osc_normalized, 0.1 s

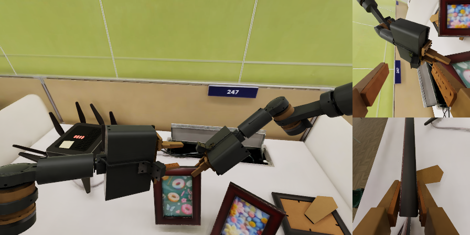R 536 -57 197, -22 74 -64, 92 -6 -38, 14. L 492 0 308, 37 -89 -27, -30 17 -94, 46. Base. Camera 227 -3 597, 82 0 -57, -1 -100 -1

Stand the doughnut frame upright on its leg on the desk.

[0.048, -0.021, -0.067, 0.007, 0.012, -0.013, 1.00, -0.051, -0.013, -0.021, -0.038, 0.023, -0.036, -0.25, 0.000, 0.000, 0.000]
